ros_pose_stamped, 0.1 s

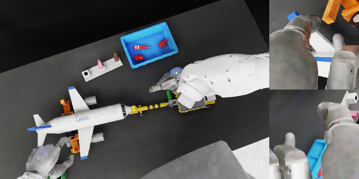R 408 -82 86, -9 77 -64, -27 60 76, 51, tips -49 -68 199, -44 -129 198, -19 -80 96, 0 -82 92, 20 -87 81. L 308 284 77, -2 -38 -93, 100 -6 0, 28, tips -43 82 196, -41 117 196, -17 78 100, 1 80 93, 21 83 84. Camera 256 60 998, 19 -7 -98, -35 -94 0
right_pose: {position: {x: 0.4080, y: -0.0815, z: 0.0865}, orientation: {x: -0.142, y: 0.894, z: 0.425, w: 0.018}}
right_gripper: {position: 0.0513}
right_thumb: {thumb_x: -0.0486, thumb_y: -0.0684, thumb_z: 0.1986}
right_index: {index_x: -0.0439, index_y: -0.1293, index_z: 0.1980}
right_middle: {middle_x: -0.0192, middle_y: -0.0798, middle_z: 0.0963}
right_ring: {ring_x: 0.0002, ring_y: -0.0821, ring_z: 0.0924}
right_little: {little_x: 0.0200, little_y: -0.0874, little_z: 0.0809}
left_pose: {position: {x: 0.3075, y: 0.2837, z: 0.0766}, orientation: {x: 0.714, y: 0.674, z: -0.140, w: 0.132}}
left_gripper: {position: 0.0282}
left_thumb: {thumb_x: -0.0433, thumb_y: 0.0818, thumb_z: 0.1956}
left_index: {index_x: -0.0406, index_y: 0.1167, index_z: 0.1962}
left_middle: {middle_x: -0.0168, middle_y: 0.0785, middle_z: 0.1001}
left_ring: {ring_x: 0.0011, ring_y: 0.0797, ring_z: 0.0928}
left_little: {little_x: 0.0209, little_y: 0.0825, little_z: 0.0844}

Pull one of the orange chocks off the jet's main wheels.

right_pose: {position: {x: 0.4067, y: -0.0695, z: 0.0926}, orientation: {x: -0.178, y: 0.888, z: 0.425, w: 0.015}}
right_gripper: {position: 0.0567}
right_thumb: {thumb_x: -0.0493, thumb_y: -0.0669, thumb_z: 0.1988}
right_index: {index_x: -0.0446, index_y: -0.1311, index_z: 0.1982}
right_little: {little_x: 0.0200, little_y: -0.0875, little_z: 0.0808}
left_pose: {position: {x: 0.3076, y: 0.2836, z: 0.0767}, orientation: {x: 0.714, y: 0.674, z: -0.140, w: 0.132}}
left_gripper: {position: 0.0304}
left_thumb: {thumb_x: -0.0429, thumb_y: 0.0826, thumb_z: 0.1953}
left_index: {index_x: -0.0406, index_y: 0.1166, index_z: 0.1962}
left_middle: {middle_x: -0.0167, middle_y: 0.0784, middle_z: 0.1002}
